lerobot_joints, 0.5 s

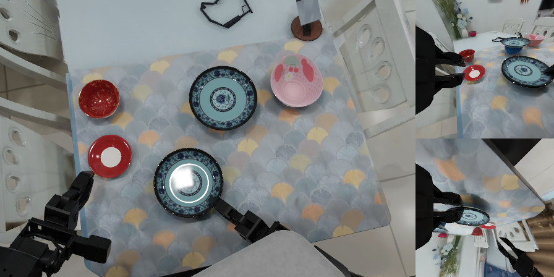R joints 19 -39 49 -121 80 17 18, 275 -6 44, 64 54 -54, 42 34 84, 10. L joints 40 80 -3 -128 -33 16 -11, 385 278 108, 65 -34 -68, -58 36 -73, 18. Camera 180 31 1091, 24 -5 -97, -20 -98 0
{"right_j1.pos": 18.6, "right_j2.pos": -39.0, "right_j3.pos": 48.7, "right_j4.pos": -120.5, "right_j5.pos": 80.2, "right_j6.pos": 16.7, "right_j7.pos": 18.3, "right_grip.pos": 10, "left_j1.pos": 40.5, "left_j2.pos": 80.0, "left_j3.pos": -3.4, "left_j4.pos": -127.7, "left_j5.pos": -32.9, "left_j6.pos": 16.0, "left_j7.pos": -11.3, "left_grip.pos": 20}

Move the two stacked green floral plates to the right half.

{"right_j1.pos": 18.6, "right_j2.pos": -39.3, "right_j3.pos": 48.6, "right_j4.pos": -120.9, "right_j5.pos": 80.3, "right_j6.pos": 16.6, "right_j7.pos": 18.1, "right_grip.pos": 0, "left_j1.pos": 40.5, "left_j2.pos": 80.0, "left_j3.pos": -3.3, "left_j4.pos": -127.7, "left_j5.pos": -32.9, "left_j6.pos": 16.0, "left_j7.pos": -11.3, "left_grip.pos": 20}
